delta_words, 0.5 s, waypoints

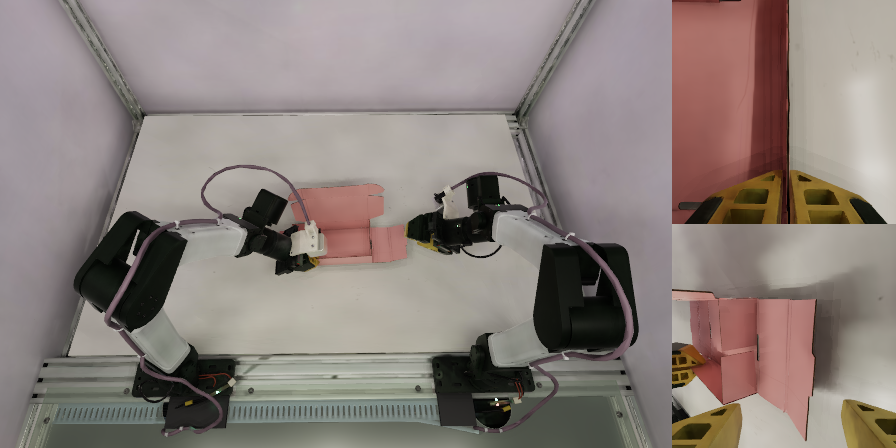R 182 782 403, -69 69 22, 71 70 1, 49. L -50 821 362, 70 71 -1, 1 -2 -100, 1. Camera 852, 0 87 49, 100 0 0

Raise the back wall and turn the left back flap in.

R right 1 near 12 tipnear 1 ccw 1 open 1 L close 1
